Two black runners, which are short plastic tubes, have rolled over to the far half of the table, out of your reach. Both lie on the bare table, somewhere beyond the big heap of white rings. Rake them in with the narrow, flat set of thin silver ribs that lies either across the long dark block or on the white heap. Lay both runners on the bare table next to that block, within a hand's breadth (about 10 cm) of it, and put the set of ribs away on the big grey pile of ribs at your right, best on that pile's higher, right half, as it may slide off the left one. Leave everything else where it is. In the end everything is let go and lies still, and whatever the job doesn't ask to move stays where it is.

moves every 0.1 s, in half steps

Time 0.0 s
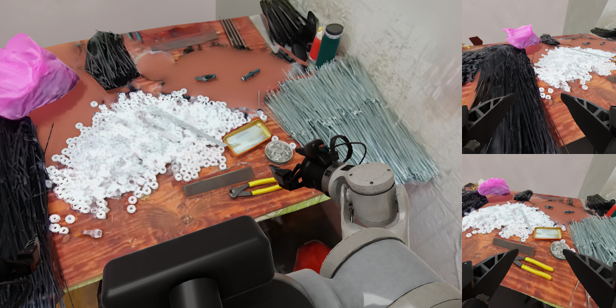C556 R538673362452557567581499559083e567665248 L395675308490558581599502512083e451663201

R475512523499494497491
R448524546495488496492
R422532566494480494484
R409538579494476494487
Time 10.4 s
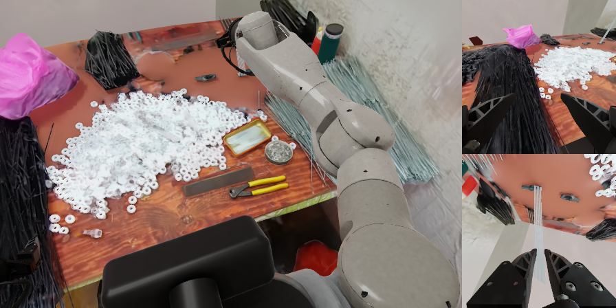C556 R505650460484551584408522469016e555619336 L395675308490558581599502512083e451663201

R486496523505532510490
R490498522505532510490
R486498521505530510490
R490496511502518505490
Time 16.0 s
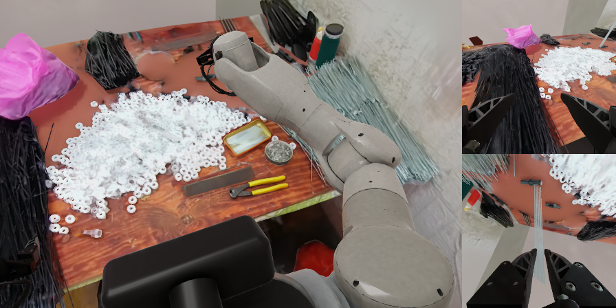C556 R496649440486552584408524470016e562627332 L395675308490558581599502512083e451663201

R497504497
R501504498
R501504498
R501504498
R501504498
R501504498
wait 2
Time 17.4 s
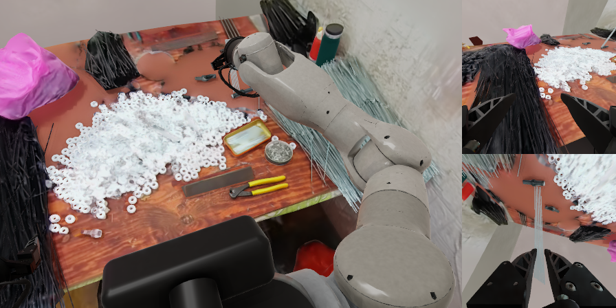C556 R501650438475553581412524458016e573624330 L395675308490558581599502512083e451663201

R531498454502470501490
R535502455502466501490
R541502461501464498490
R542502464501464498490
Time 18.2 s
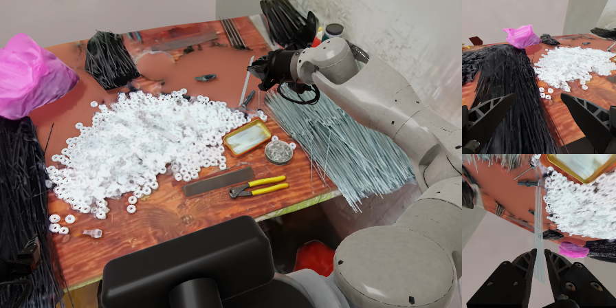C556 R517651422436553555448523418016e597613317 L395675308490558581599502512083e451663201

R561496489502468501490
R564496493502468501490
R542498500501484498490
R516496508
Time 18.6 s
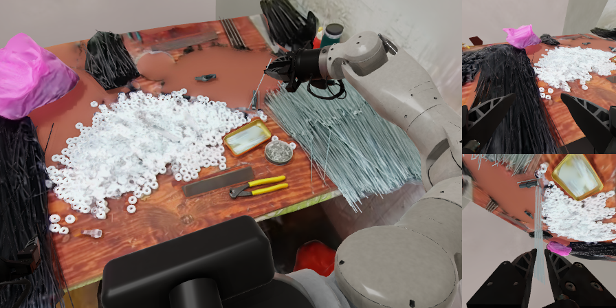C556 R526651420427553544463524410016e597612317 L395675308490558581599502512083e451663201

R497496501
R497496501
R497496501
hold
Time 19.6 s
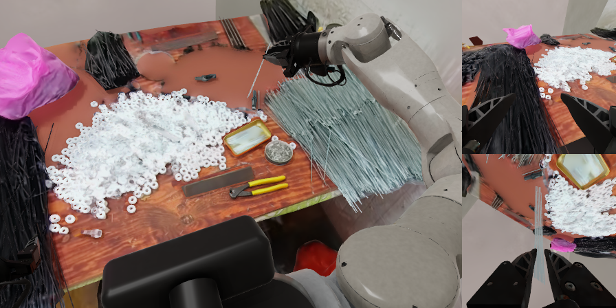C556 R525641422429552547459524412016e597610318 L395675308490558581599502512083e451663201

R426480525500532506490
R410494532501540509490
R403510530501542509490
R403510534501542509490
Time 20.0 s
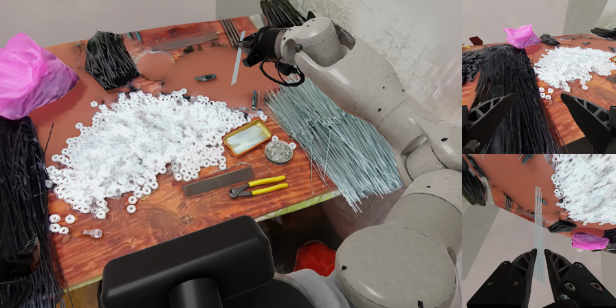C556 R509638431444548567433522429016e591614322 L395675308490558581599502512083e451663201

R403508536499542510490
R402508540499544510490
R407508544501546509490
R406510546499546510490
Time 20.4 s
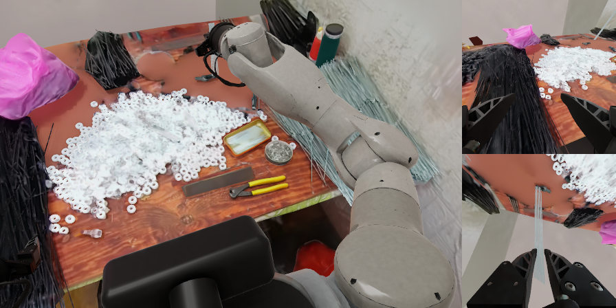C556 R488640441470544585410517459016e564624332 L395675308490558581599502512083e451663201

R412508548499542510490
R417506552499540508490
R431514552499524504490
R439518549500508500490
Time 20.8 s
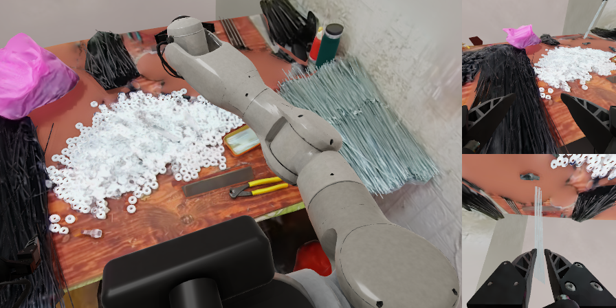C556 R469642450485543589403512478016e534621335 L395675308490558581599502512083e451663201

R479512531
R499504510
R509502505
hold
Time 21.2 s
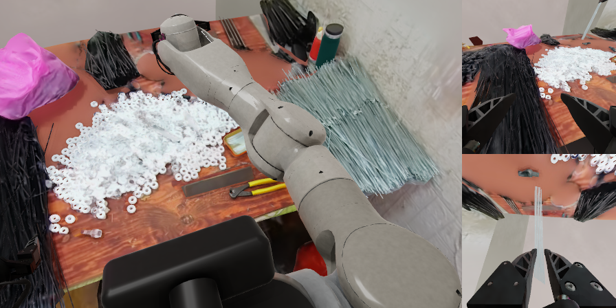C556 R468643453487543589403513480016e527617334 L395675308490558581599502512083e451663201

hold
hold
R509514503498496495490
R521528507496492492490
R523536506496492492490
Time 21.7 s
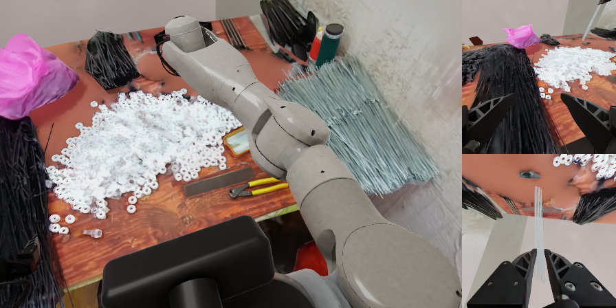C556 R469645453485544588404515476016e528617335 L395675308490558581599502512083e451663201

R515542499496494492490
R503528486493484489490
R507512481490476486490
R521498477492474487490
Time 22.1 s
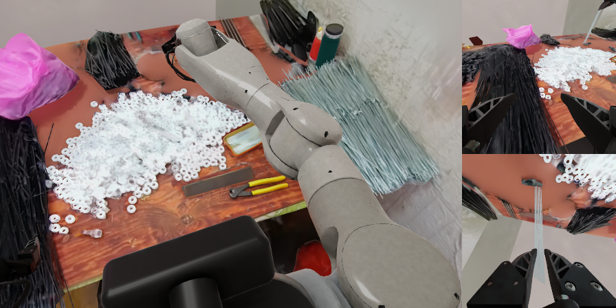C556 R471650451477551583410521462016e537619336 L395675308490558581599502512083e451663201

R525496471495470490490
R540500465498468495490
R552506459499466497490
R555506462501470498490
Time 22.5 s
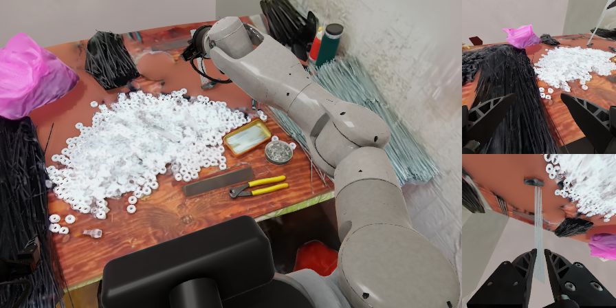C556 R480649444460553575422523442016e557619336 L395675308490558581599502512083e451663201

R554506468501476498490
R544506471500486500490
R543504475
R519504481
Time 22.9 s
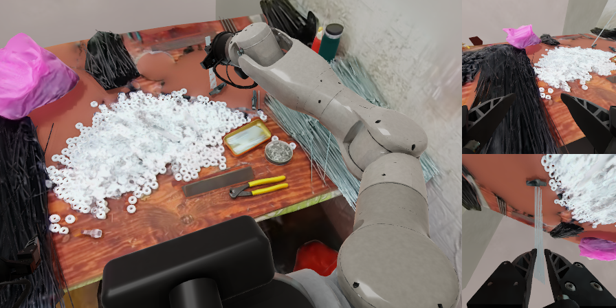C556 R488649439454553571427524435016e569618333 L395675308490558581599502512083e451663201

R506502494
hold
hold
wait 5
R520502492500492500490
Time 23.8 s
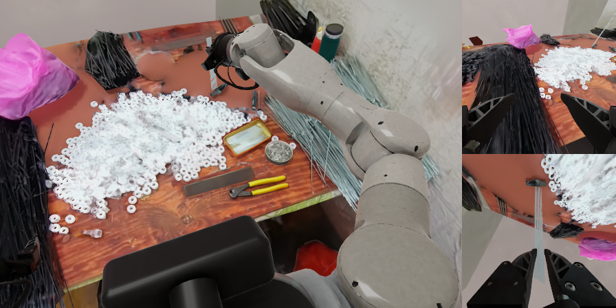C556 R488650438454553571427523435016e570619333 L395675308490558581599502512083e451663201

R539502484500484500490
R549504481501490498490
R536504474
R528502469500494500490
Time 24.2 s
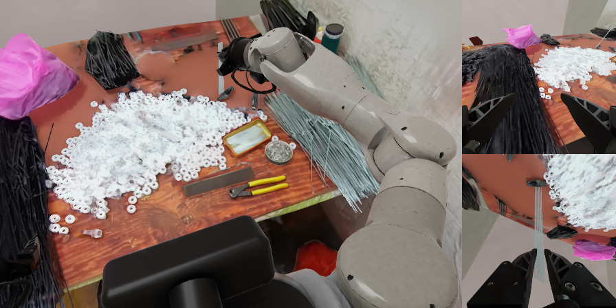C556 R496650434449553568432523430016e579617329 L395675308490558581599502512083e451663201

R533500471500490500490
R520500484
R508502496
hold
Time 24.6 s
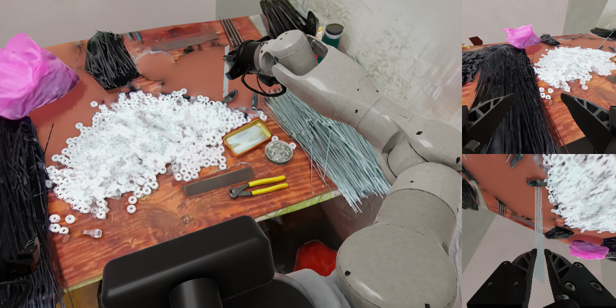C556 R500650430446553565435523428016e585616326 L395675308490558581599502512083e451663201

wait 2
R491500482501492498490
R486498468501484498490
R510498470501478498490
R537498479500474500490
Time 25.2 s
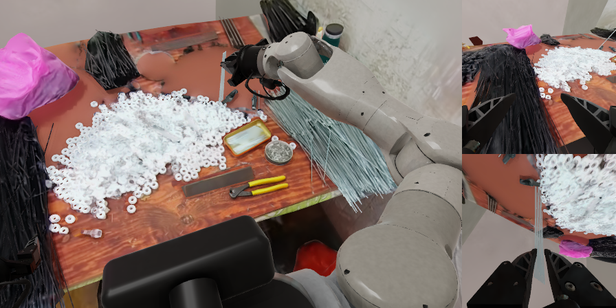C556 R499650424438554557446524419016e587614325 L395675308490558581599502512083e451663201

R555498489500472500490
R556498492501470498490
R561496494501470498490
R563496494500472500490
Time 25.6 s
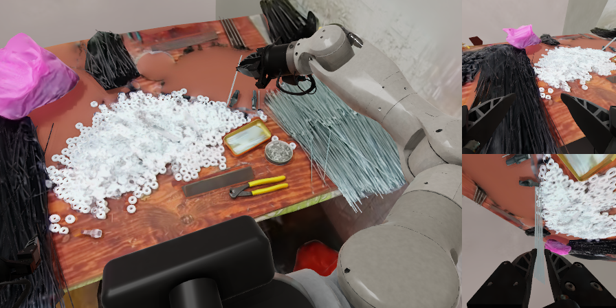C556 R510650421426554540467524409016e591612323 L395675308490558581599502512083e451663201

R554498496500488500490
R545498492502504501490
R520498490
R504500495
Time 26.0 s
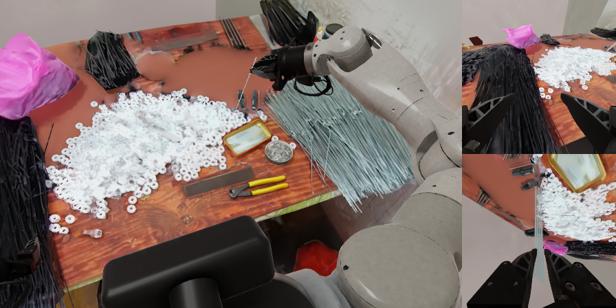C556 R517650419426553540468524408016e594611321 L395675308490558581599502512083e451663201

hold
hold
hold
R500486500
R500474500
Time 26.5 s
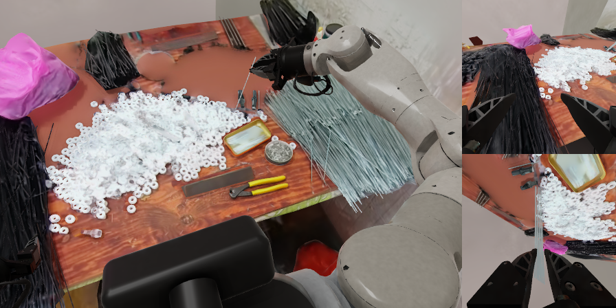C556 R517649419426554540468524408016e594610321 L395675308490558581599502512083e451663201

R500454500
R501444503
R504440506494512513490
R510444508485524526490
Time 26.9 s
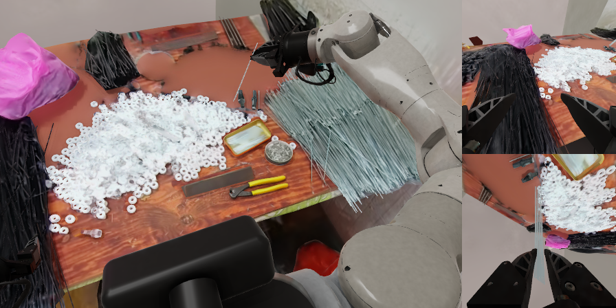C556 R517640420425551541464520409016e595608320 L395675308490558581599502512083e451663201

R518452508482528534490
R520460509480528533490
R528466512479532537490
R533466516478534539490
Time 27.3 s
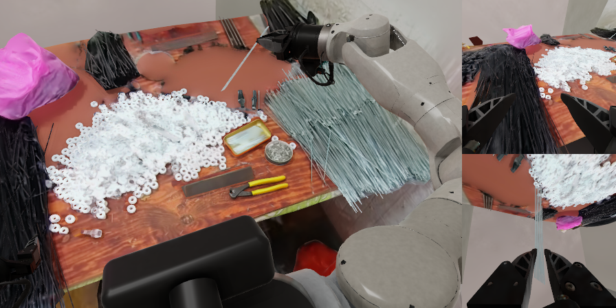C556 R521629423423536554440490421016e600609315 L395675308490558581599502512083e451663201

R545476516473536541490
R551474518474538546490
R567488521471542547490
R575496522470544551490
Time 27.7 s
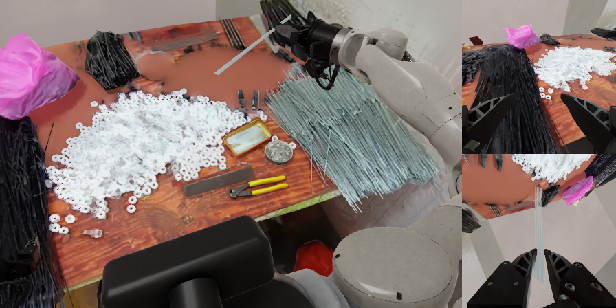C556 R531624427430524567430457442016e604608310 L395675308490558581599502512083e451663201

R591510519466548554490
R602518516465550558490
R616534513463552559490
R623544506462554561490
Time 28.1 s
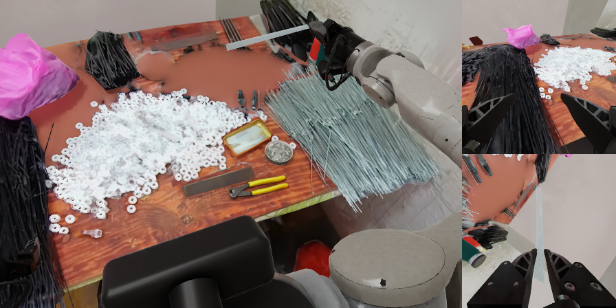C556 R556627432454516587450414489016e610604302 L395675308490558581599502512083e451663201

R628560496461556563490
R630572486461554563490
R620586472461552563490
R612588463463550565490
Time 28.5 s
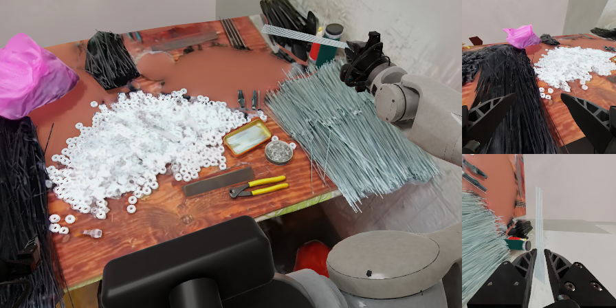C556 R582641428481526595501404527016e613598296 L395675308490558581599502512083e451663201

R592594454463544565490
R585592449463542563490
R568588445466540560490
R562586443470540557490
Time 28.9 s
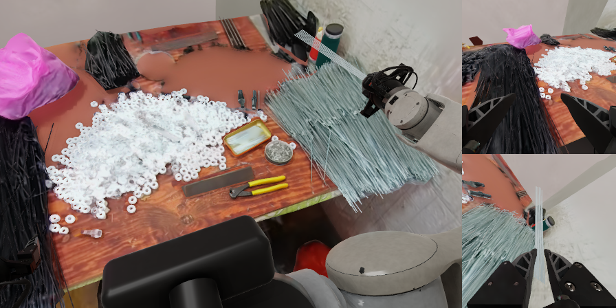C556 R596658419492542590549423541016e614594293 L395675308490558581599502512083e451663201

R547580442470536555490
R541576442472534552490
R534566446475532547490
R529562447477528543490
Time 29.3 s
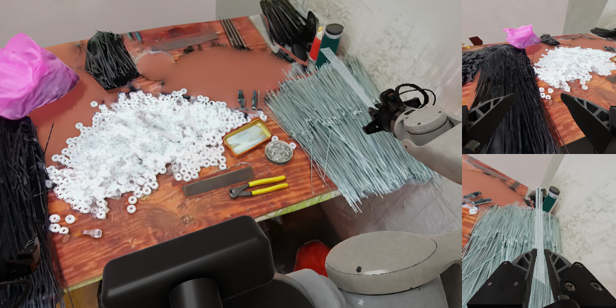C556 R604675407493559580586463535016e614592291 L395675308490558581599502512083e451663201

R521554450477526541490
R520550454479526537490
R513544456481524536490
R511542455482524534490e497490503
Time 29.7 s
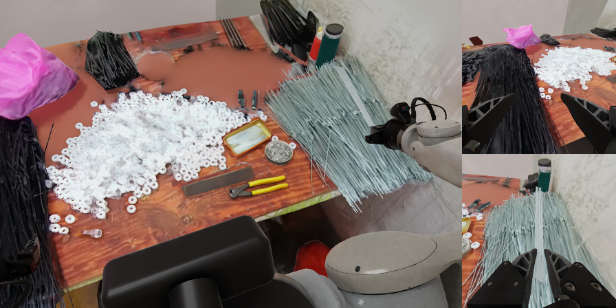C556 R606685397488568573598495521016e614592290 L395675308490558581599502512083e451663201

R511542474490514518490
R510544491
R501536498
R503528497
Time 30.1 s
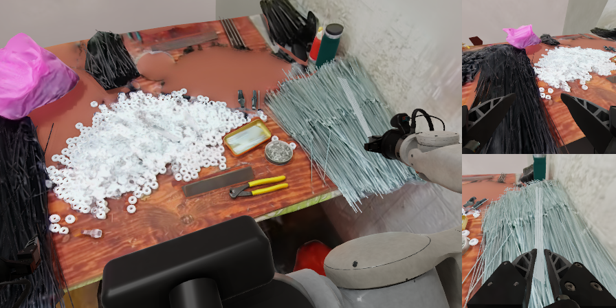C556 R606693395488569571598500517016e614593292 L395675308490558581599502512083e451663201

R504516499
R503512499
R503506499
R503502499
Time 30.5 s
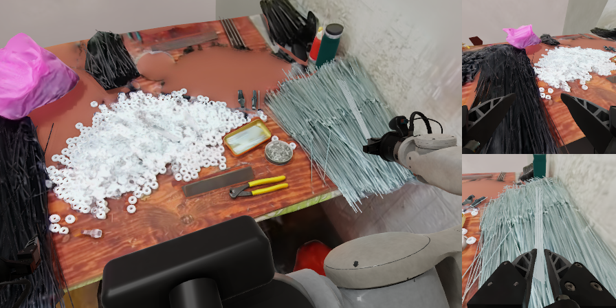C556 R606695395488569571598500517016e614595293 L395675308490558581599502512083e451663201

hold
hold
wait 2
R502500501500500500522
R502500501500500500522
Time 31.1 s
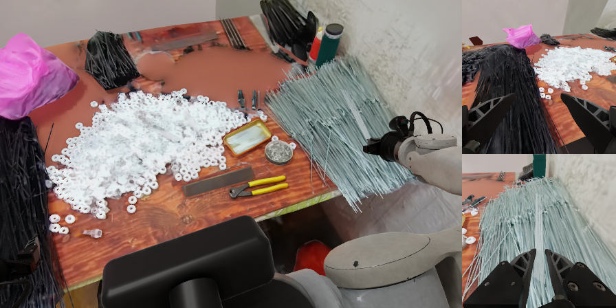C556 R607695395488569571599500517027e614595293 L395675308490558581599502512083e451663201

R502500501500500500517
hold
hold
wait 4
R500484494
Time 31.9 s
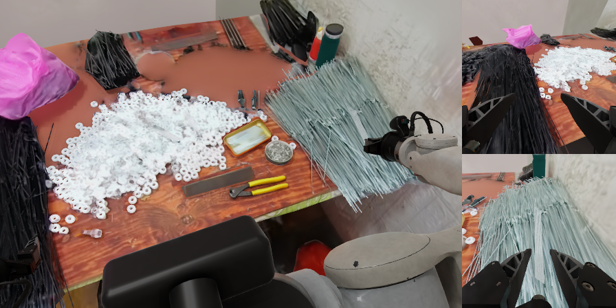C556 R607695395488569571599500517036e614595293 L395675308490558581599502512083e451663201

R501468490
R504446489
R501430485
R465452509
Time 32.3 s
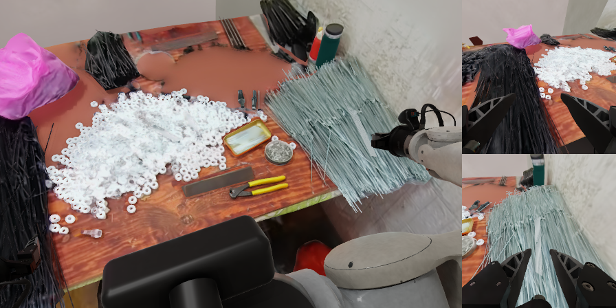C556 R607685393489570571599499517036e614588289 L395675308490558581599502512083e451663201

R429484533502498501500
R396498549503494503500
R394496554
R376494565503496503500
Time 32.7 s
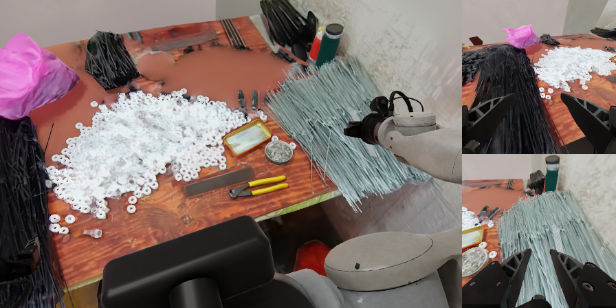C556 R588684402487569571598499519036e613596294 L395675308490558581599502512083e451663201

R363494571505496504500
R352492580507496505500
R346492584506496502500
R341490587506496502500
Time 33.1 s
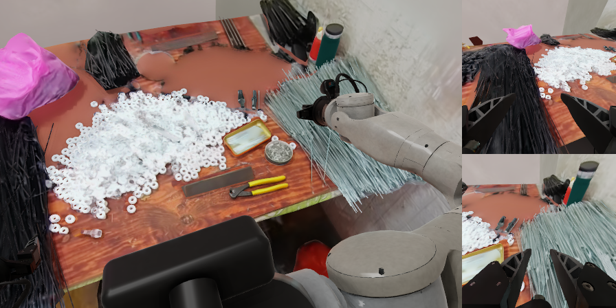C556 R562685415485568572598499521036e607613305 L395675308490558581599502512083e451663201

R340488589505496504500e402606576
R351490582505496504500e389590570
R364494576504500506500
R396526561
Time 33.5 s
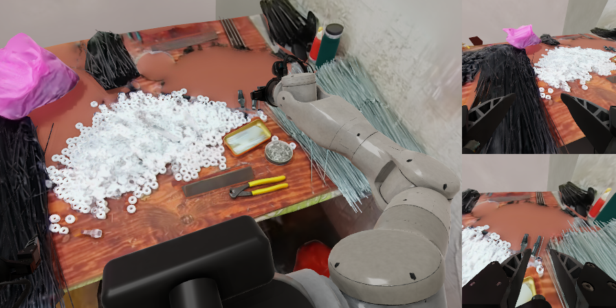C556 R528685433481565574597500524036e583631320 L395675308490558581599502512083e451663201

R418556548502498501500
R441574535
R445570532
R473538518
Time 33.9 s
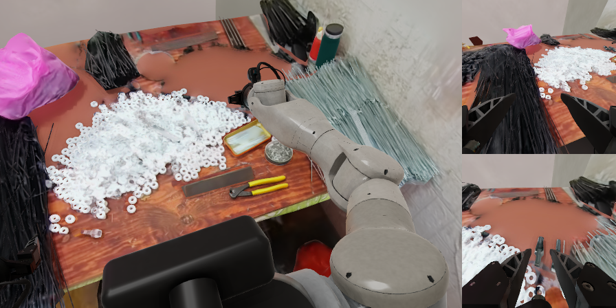C556 R515698439480565573597500526036e566636327 L395675308490558581599502512083e451663201

R495510507
R507496505
R503496503e499506496
R501496503
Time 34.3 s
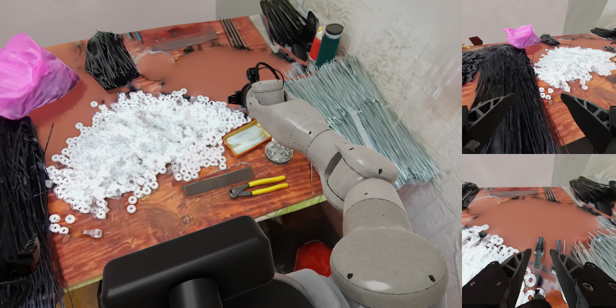C556 R516698440481565574597499525036e564636327 L395675308490558581599502512083e451663201

hold
hold
hold
R499520504502506501500
R497538509502512501500
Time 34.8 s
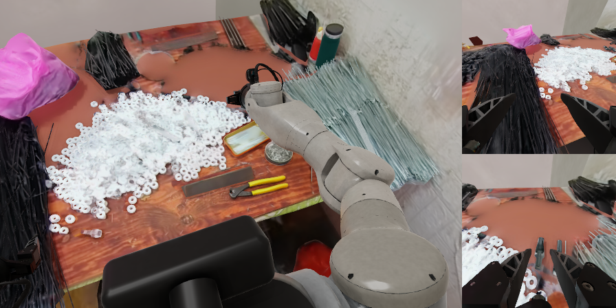C556 R515701441482564575597500522036e561637327 L395675308490558581599502512083e451663201

R497544508501510498500
R501536509501508498500
R501528509
R500526506
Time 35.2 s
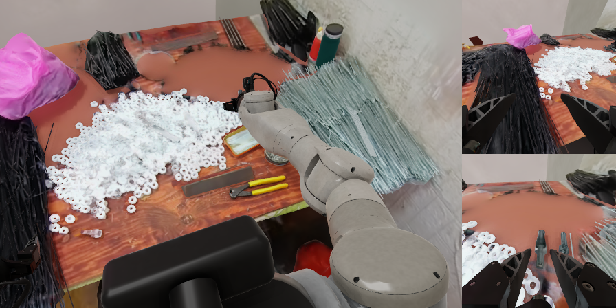C556 R514709442486564575598500518036e554639327 L395675308490558581599502512083e451663201

R502518505
R503514503
R501506503500500500479
R501500503500500500479
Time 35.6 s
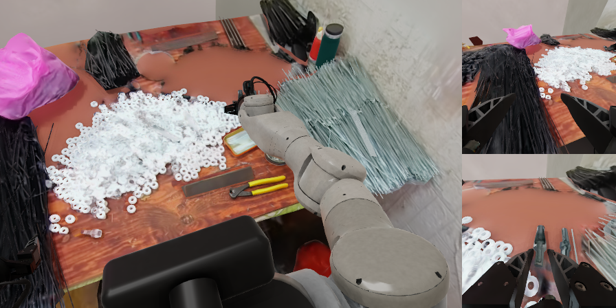C556 R515712442486564575598500518024e551639327 L395675308490558581599502512083e451663201

R501496504502500501488
R499496504
R499496502
R499496502
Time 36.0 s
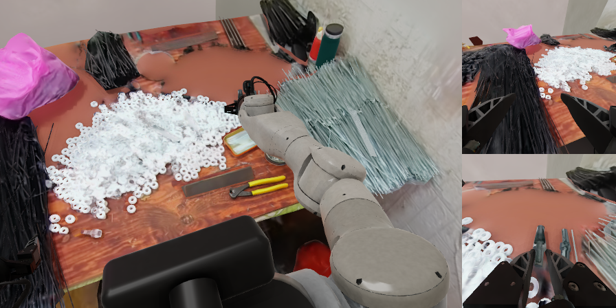C556 R514711442486564576598500518020e550639327 L395675308490558581599502512083e451663201

R499496502500500500480
hold
R501498503
R501496503
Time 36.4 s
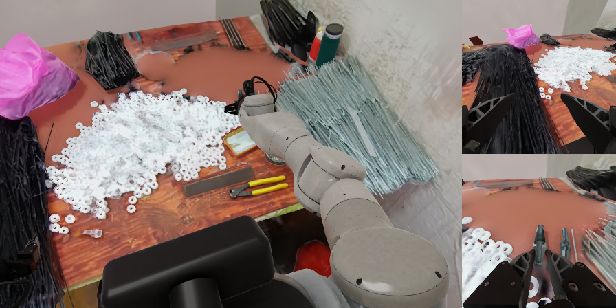C556 R514712442486564575598500518019e550639327 L395675308490558581599502512083e451663201

R499496502
R499496502
R503496503
R503496503
R501496503
R501496503
R501496503
R503496503
R503496503
R501496503
R502498501
R502498501
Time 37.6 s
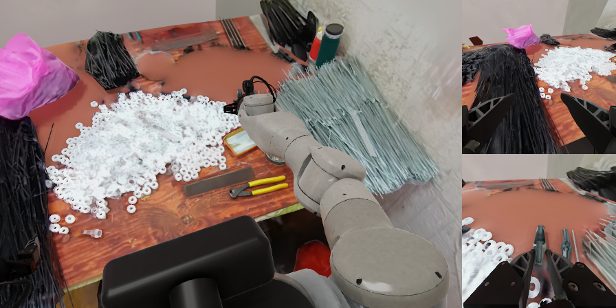C556 R514711442486564575598500518019e550639328 L395675308490558581599502512083e451663201

R504498501
R504500501
hold
hold
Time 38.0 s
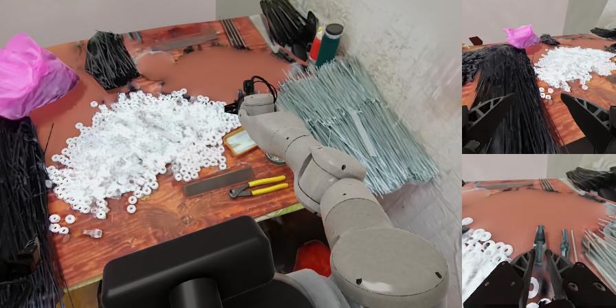C556 R514711443486564576598500518019e551639328 L395675308490558581599502512083e451663201

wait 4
R498478499
R497458497
R492430487
R486414474
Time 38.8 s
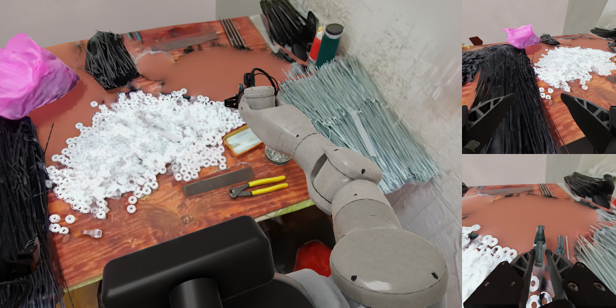C556 R514701441487564575599500517019e559638326 L395675308490558581599502512083e451663201

R470422452502490501490
R462442434502482501490
R452474405500472500490
R445492390500464500490e564520455
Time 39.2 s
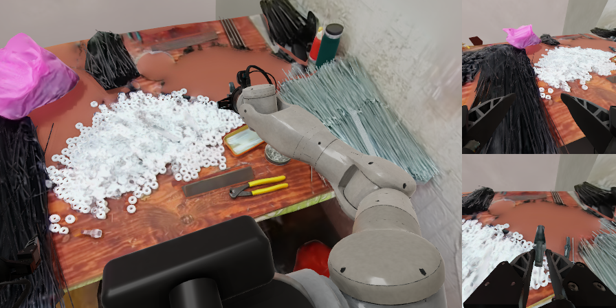C556 R508691429478563574596500528019e571638322 L395675308490558581599502512083e451663201

R443506379498460499490e557520452
R443504379499462502490
R444502379500464500490
R443504377500462500490
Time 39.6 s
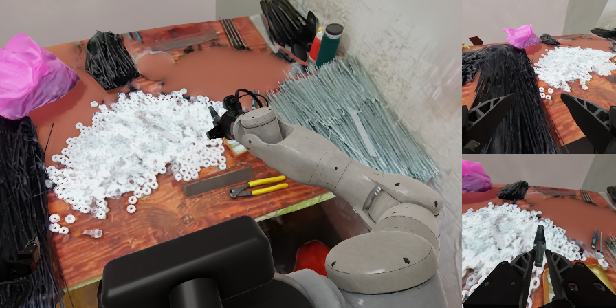C556 R494691402457564564583500556019e583640314 L395675308490558581599502512083e451663201

R443504377500460500490
R445504377501462498490e526504473
R443504377499462497490e517508474
R443504377497462501490
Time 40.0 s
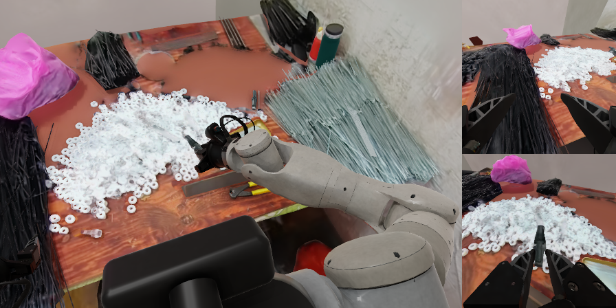C556 R482691377441564550564500577019e588640309 L395675308490558581599502512083e451663201

R446502382500464500490
R447506378500464500490
R453518393500468500490
R462532413498474499490
